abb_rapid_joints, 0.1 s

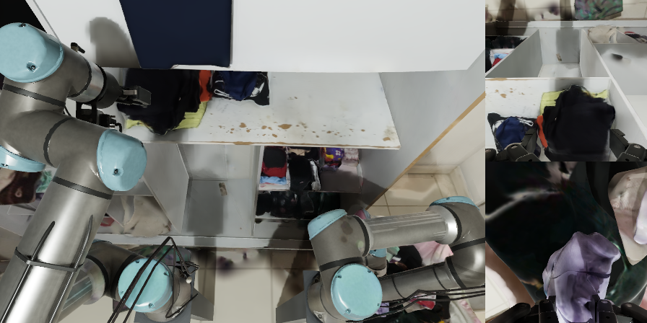R joints 11 7 122 -230 -121 -243, 55 -557 -504, -48 -25 -84, -21 -90 39, 40. L joints 72 -127 111 -103 -82 -15, 371 309 329, 51 -2 -86, 1 100 -1, 88. Camera -87 20 842, 51 1 -86, 3 -100 0
T_ROB_R: MoveAbsJ [11.3,7.5,121.8,-229.9,-121.1,-243.2], vmax, fine, tool0;
T_ROB_R: g_MoveTo 39.7;
T_ROB_L: MoveAbsJ [71.8,-127.5,111.1,-103.1,-81.9,-15.2], vmax, fine, tool0;
T_ROB_L: g_MoveTo 87.6;

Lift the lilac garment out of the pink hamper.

T_ROB_R: MoveAbsJ [11.2,3.9,124.1,-228.5,-121.1,-243.3], vmax, fine, tool0;
T_ROB_R: g_MoveTo 0.0;
